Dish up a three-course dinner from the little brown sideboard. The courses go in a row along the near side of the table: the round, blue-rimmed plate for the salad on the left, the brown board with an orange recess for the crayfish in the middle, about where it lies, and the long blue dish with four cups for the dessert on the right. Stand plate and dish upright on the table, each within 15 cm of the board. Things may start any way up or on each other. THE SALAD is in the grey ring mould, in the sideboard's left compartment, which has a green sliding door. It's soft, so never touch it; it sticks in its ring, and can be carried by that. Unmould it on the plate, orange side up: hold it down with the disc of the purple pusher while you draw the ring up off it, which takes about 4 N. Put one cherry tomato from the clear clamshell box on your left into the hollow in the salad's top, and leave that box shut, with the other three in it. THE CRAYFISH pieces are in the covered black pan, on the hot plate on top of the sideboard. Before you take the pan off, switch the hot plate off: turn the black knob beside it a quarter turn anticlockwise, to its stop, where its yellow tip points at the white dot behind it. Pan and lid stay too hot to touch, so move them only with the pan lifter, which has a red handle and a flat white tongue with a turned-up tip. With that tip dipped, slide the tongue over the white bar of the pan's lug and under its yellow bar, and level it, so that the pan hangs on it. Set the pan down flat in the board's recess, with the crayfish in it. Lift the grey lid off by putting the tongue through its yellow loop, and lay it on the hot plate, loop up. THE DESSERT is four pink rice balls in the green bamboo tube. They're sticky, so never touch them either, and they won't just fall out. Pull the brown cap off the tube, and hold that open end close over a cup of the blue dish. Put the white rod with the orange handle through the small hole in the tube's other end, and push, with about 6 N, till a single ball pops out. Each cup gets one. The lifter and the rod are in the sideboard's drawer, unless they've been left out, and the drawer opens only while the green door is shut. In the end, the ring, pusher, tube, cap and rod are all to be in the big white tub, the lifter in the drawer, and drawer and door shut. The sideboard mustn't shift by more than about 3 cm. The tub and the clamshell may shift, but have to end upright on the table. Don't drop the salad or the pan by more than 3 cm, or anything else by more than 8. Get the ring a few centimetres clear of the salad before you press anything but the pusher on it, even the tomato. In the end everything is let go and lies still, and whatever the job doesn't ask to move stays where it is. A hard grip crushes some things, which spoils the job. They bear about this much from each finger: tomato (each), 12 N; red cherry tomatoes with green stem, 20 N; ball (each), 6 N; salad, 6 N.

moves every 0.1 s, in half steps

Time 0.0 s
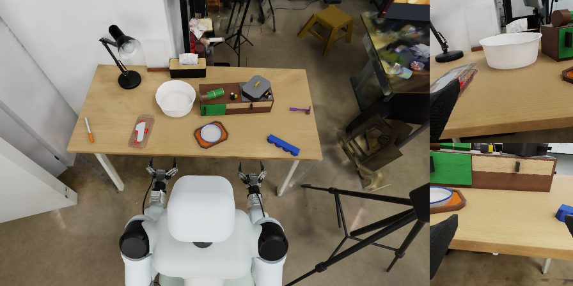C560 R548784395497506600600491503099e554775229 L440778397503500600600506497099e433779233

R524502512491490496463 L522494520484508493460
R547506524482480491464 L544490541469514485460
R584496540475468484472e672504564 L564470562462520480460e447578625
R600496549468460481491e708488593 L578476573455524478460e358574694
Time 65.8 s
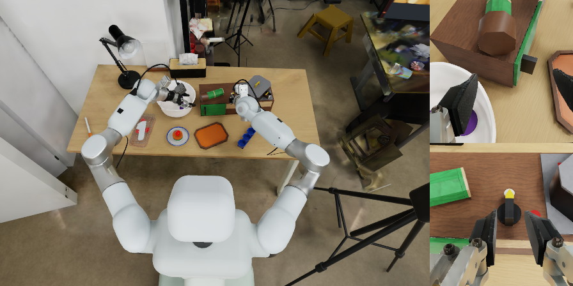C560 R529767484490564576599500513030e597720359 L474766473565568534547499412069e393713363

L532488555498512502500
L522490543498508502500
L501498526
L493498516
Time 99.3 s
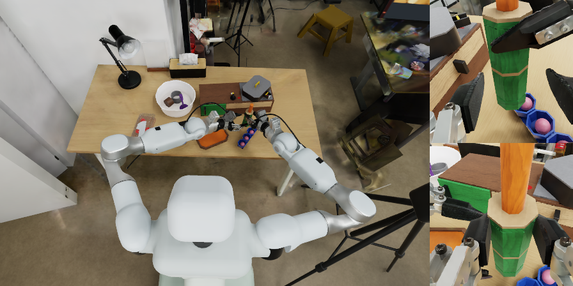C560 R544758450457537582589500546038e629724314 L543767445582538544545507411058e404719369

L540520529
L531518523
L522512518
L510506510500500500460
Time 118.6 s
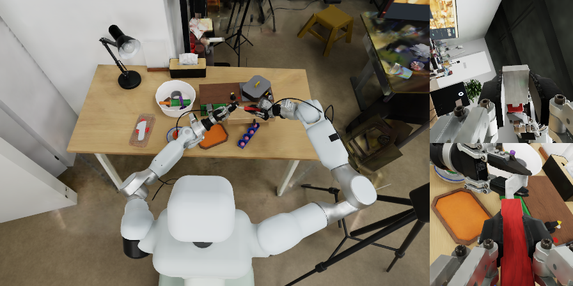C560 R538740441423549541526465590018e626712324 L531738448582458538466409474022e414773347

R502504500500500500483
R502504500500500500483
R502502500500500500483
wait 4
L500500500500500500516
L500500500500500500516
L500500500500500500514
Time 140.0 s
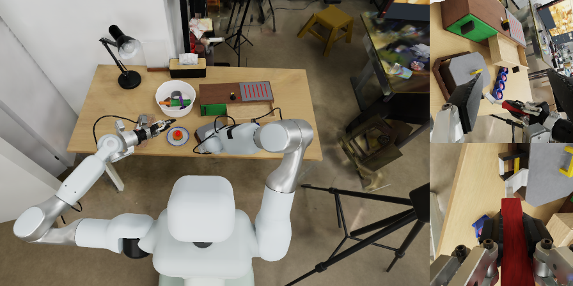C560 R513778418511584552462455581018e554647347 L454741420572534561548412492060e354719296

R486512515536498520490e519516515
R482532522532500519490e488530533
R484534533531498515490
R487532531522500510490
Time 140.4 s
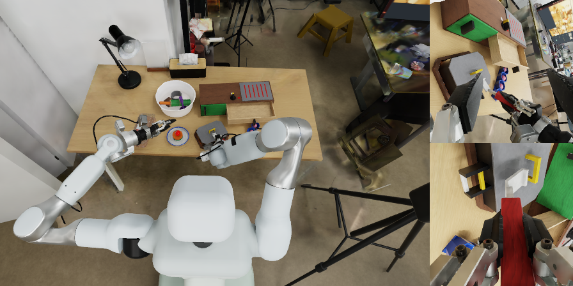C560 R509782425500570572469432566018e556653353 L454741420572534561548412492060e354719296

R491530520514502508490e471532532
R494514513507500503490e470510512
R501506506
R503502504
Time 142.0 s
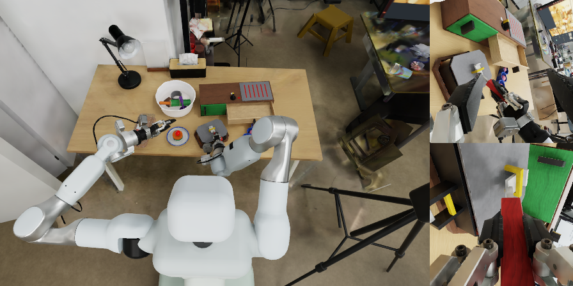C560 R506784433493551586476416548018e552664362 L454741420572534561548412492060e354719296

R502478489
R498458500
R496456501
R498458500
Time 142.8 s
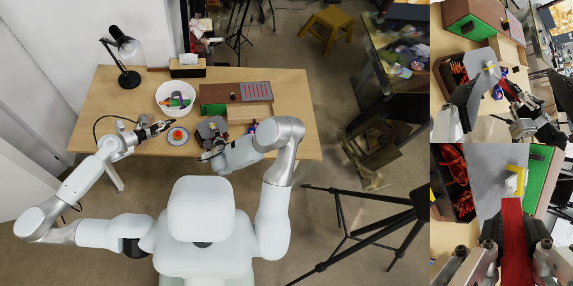C560 R506774433493551586476415548018e553656356 L454741420572534561548412492060e354719296

hold
hold
R502470502
R505440503
R513412516
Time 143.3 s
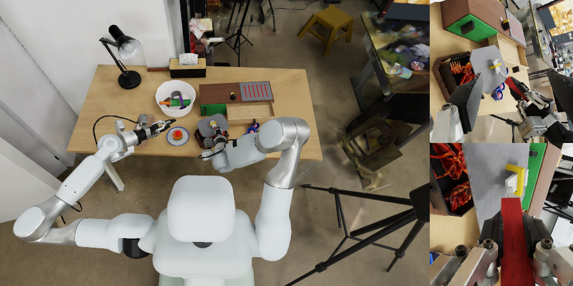C560 R507767433493552585476416549018e555651351 L454741420572534561548412492060e354719296

R520408523502502502490
R540426542502508500490e510454445
R551446556502510500490e503470463
R566468571502514500490
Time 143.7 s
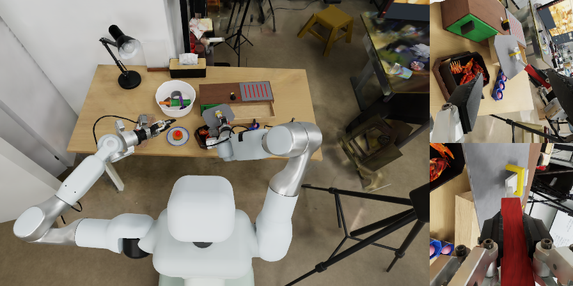C560 R515755441498552586479416550018e558643342 L454741420572534561548412492060e354719296

R575484580500516500490
R580494583498516500490
R580496583500516500490
R578496585500516500490
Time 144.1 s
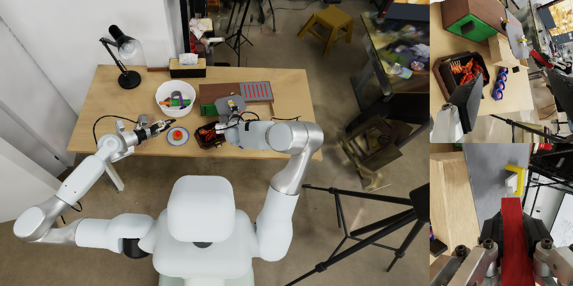C560 R530755456507553585484417553018e560646345 L454741420572534561548412492060e354719296

R578498583500516498490
R580494585500516498490
R578496583500516500490
R578496583500516500490e512536534
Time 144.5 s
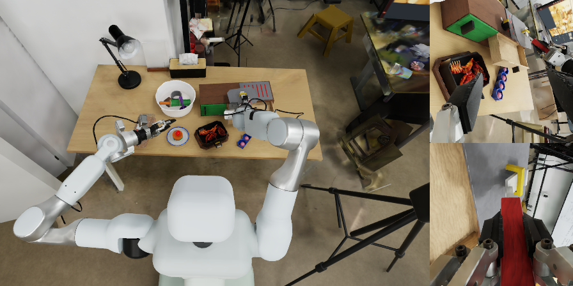C560 R546755472516554582489418556018e560651350 L454741420572534561548412492060e354719296

R578496583500516498490e513540536
R578496583500516500490
R576494582500514500490
R560504562502512500490
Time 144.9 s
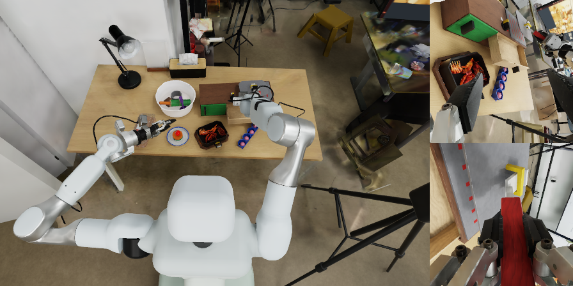C560 R560755487525555580495419558018e561659357 L454741420572534561548412492060e354719296

R543514545502508498490
R518538523
R508550511
R501546504e513534518
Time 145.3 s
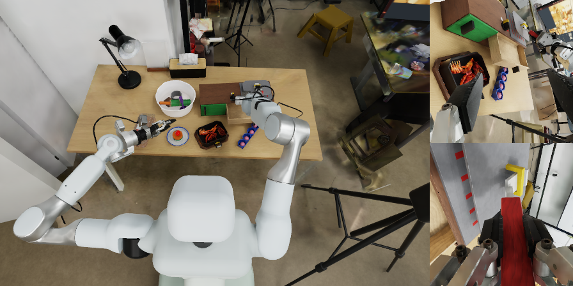C560 R564763491527555579495419558018e561665362 L454741420572534561548412492060e354719296

R500536500e515528514
R499520504496502501490
R497516505490502500490
R497504507494500499490
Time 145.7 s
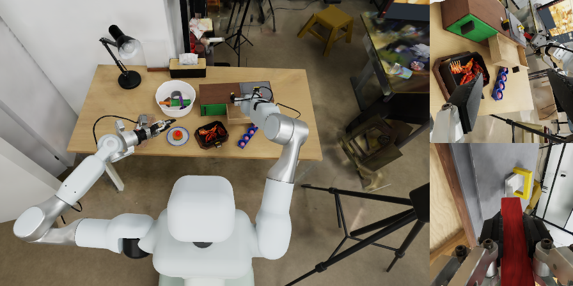C560 R564768491528558576496421562018e561669364 L454741420572534561548412492060e354719296

R501498506
hold
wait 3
R501498486498500500490
R503496473496500501490
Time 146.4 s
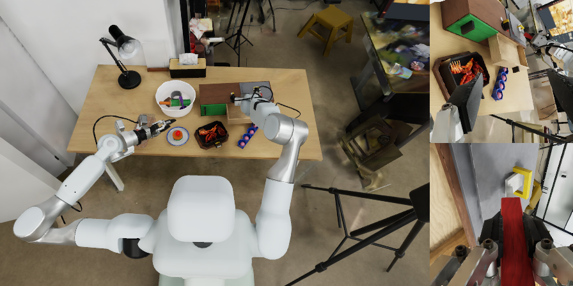C560 R564767490527559576495422562018e561668363 L454741420572534561548412492060e354719296

R505496462496500501490
R506496456496500501490
R503494438493500507490
R503486426493500516490
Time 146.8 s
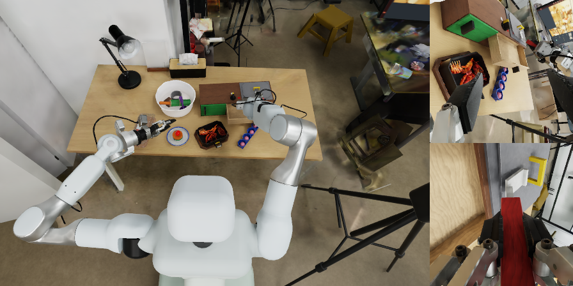C560 R565766480525563574498424565018e566662357 L454741420572534561548412492060e354719296

R495484426487498531490
R485490428483496542490
R478494459479496551490
R471502483476494557490
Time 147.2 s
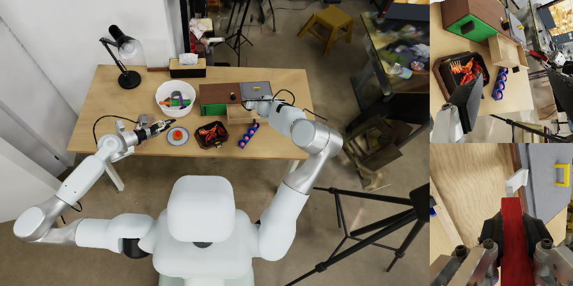C560 R561766468500577563517438576018e580657348 L454741420572534561548412492060e354719296

R474498503478496559490
R478502504476496559490
R474504505476496559490
R477504508476498559490
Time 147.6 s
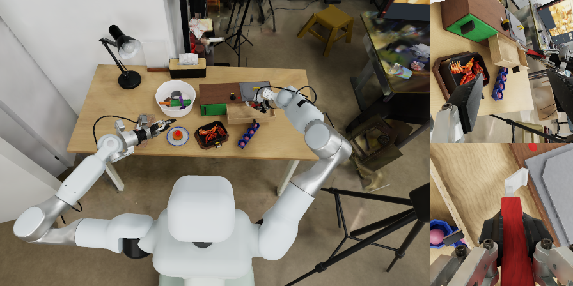C560 R554768467463580547535465587018e591669350 L454741420572534561548412492060e354719296

R477506506476496559490
R479506508476496559490
R483522509479498553490
R484536511483500544490
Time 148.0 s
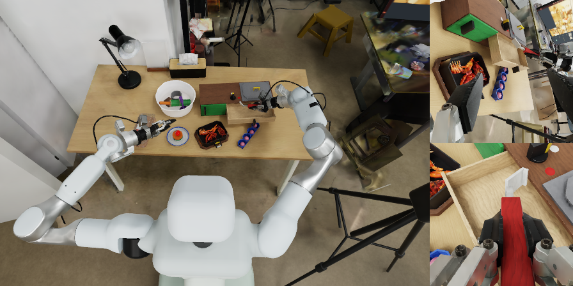C560 R549771467432566532540496592018e595688357 L454741420572534561548412492060e354719296

R487556508492500522490
R488566510499500506490
R487550506
R492538503
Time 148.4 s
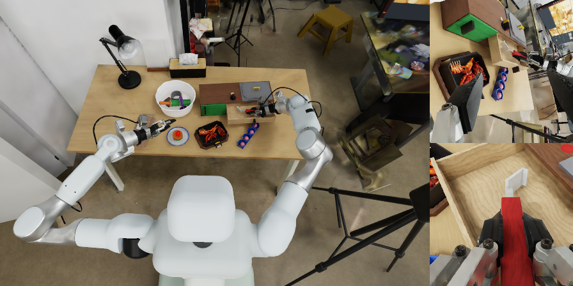C560 R547782467428563531540501592018e593699362 L454741420572534561548412492060e354719296

R499514504500502502515
R498502502500502502515
R498496502500500500513
R498496502
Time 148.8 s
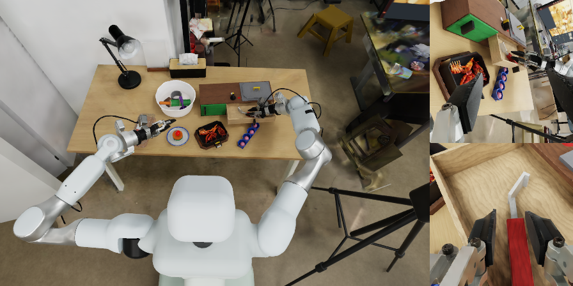C560 R547783468428562531540501592032e593700362 L454741420572534561548412492060e354719296

R496496503
hold
hold
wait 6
R508476497
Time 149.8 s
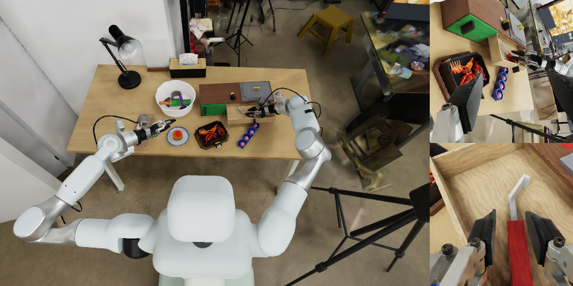C560 R546783468428562531540501592032e593699361 L454741420572534561548412492060e354719296

R515450493
R528446485502508502478
R530458476500514502478
R536486451500530502484
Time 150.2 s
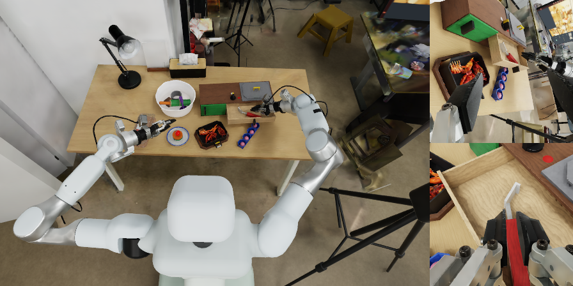C560 R553773466431561539549499587012e601691353 L454741420572534561548412492060e354719296

R538502438502542502495
R535516414499548504500
R529518413499550506500
R519520436501542506500
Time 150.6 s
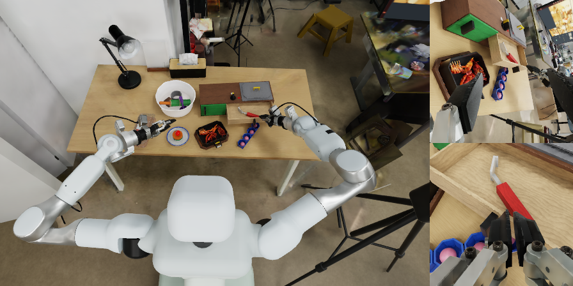C560 R563775454449559563577499563008e617684332 L454741420572534561548412492060e354719296

R513530461501534506500
R513538492501528504500
R516546507500526502500
R505536530500516500500
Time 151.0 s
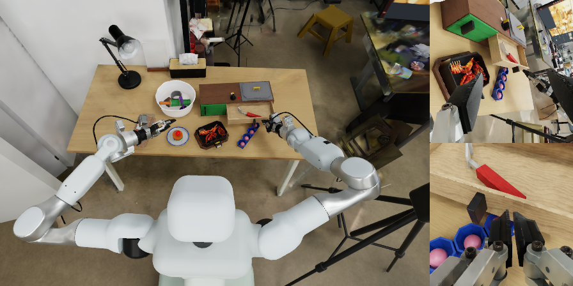C560 R567782454462557573589500546008e619686329 L454741420572534561548412492060e354719296

R493522542
R495508574
R496504592
R497500596
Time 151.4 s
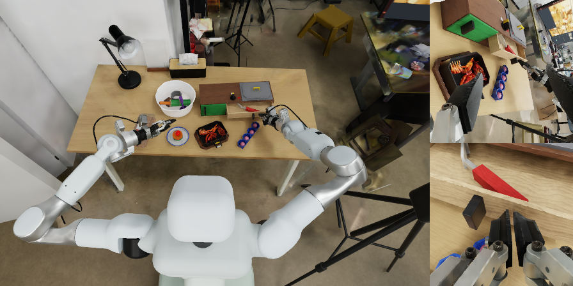C560 R564784468463558573589500546008e612688341 L454741420572534561548412492060e354719296

R498500590
R502500569
R503500552
R503502540
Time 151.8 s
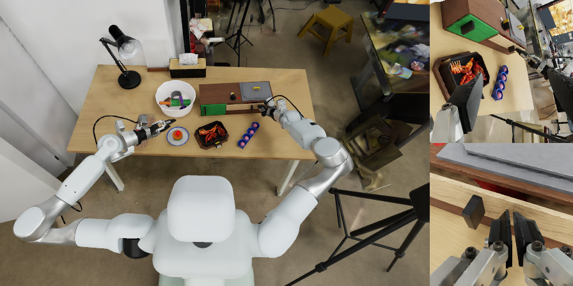C560 R564784481463557573589500545008e605691350 L454741420572534561548412492060e354719296

R502502534
R505488493
R507474460
R507448428500500502540
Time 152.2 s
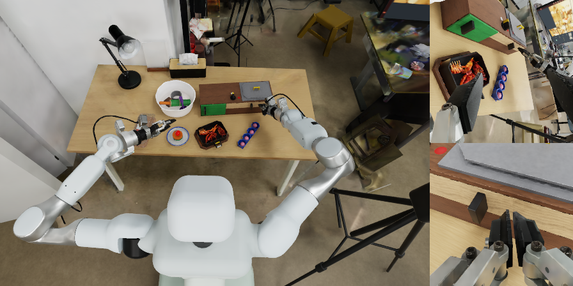C560 R565780478463557573589500545013e607689347 L454741420572534561548412492060e354719296

R504434410498500500540
R502430412500500500540
R496436421500498502524e551480413
R499454437500498502512e540494430
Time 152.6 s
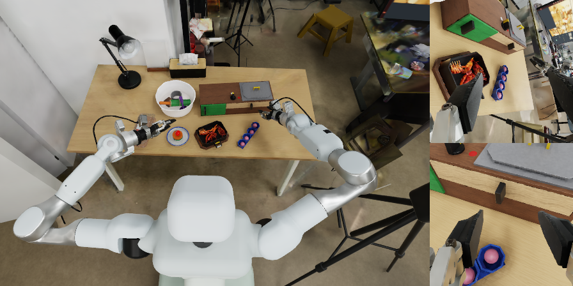C560 R566767463464558573590500545058e617682331 L454741420572534561548412492060e354719296

R500462453
R497480474
R500496490
R502504498
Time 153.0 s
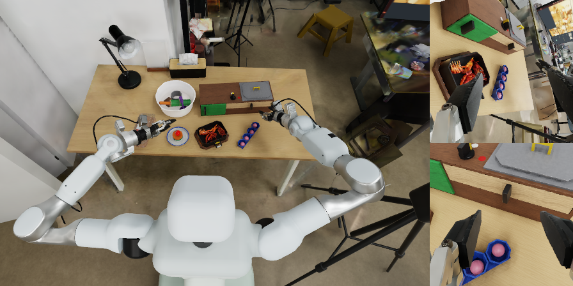C560 R566763458463557573589500545060e620682325 L454741420572534561548412492060e354719296

R502504498
R502504498
hold
hold
hold
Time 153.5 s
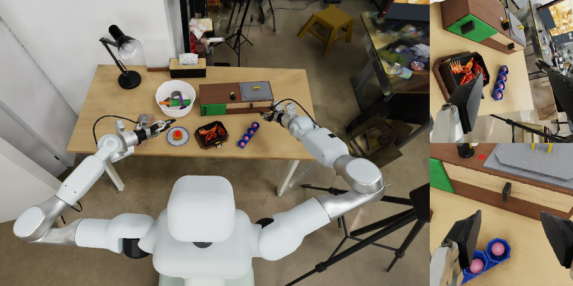C560 R566764458463557573589500545060e620682325 L454741420572534561548412492060e354719296

hold
hold
hold
hold
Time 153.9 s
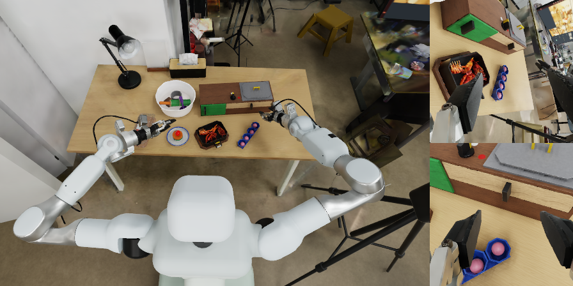C560 R566764458463557573589500545060e620682325 L454741420572534561548412492060e354719296

hold
hold
hold
hold
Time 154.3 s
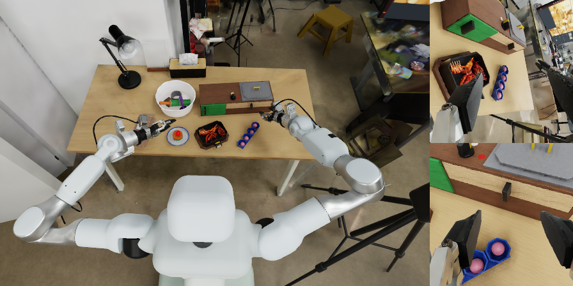C560 R566764458463557573589500545060e620682325 L454741420572534561548412492060e354719296

hold
hold
hold
hold
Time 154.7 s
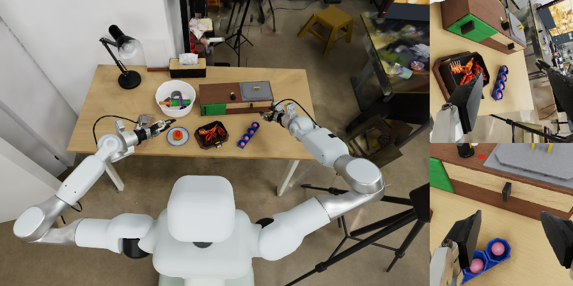C560 R566764458463557573589500545060e620682325 L454741420572534561548412492060e354719296

done
